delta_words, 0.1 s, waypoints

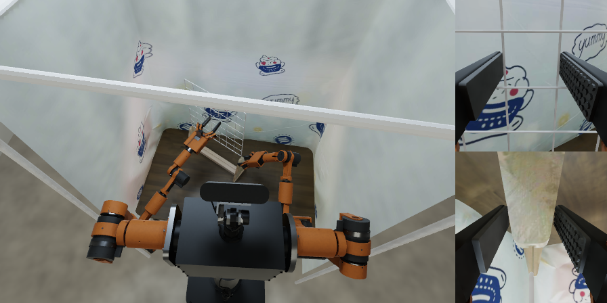R 101 1216 705, -48 79 37, -61 0 -79, 45. L -49 1001 814, 60 -17 79, 80 0 -60, 52. Camera 1390, 1 85 53, 100 -2 0

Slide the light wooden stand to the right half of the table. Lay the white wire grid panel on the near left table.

R right 4 up 4 near 8 tipaway 0 close 23 L up 4 away 2 tipnear 2 ccw 1 tipleft 2 close 15
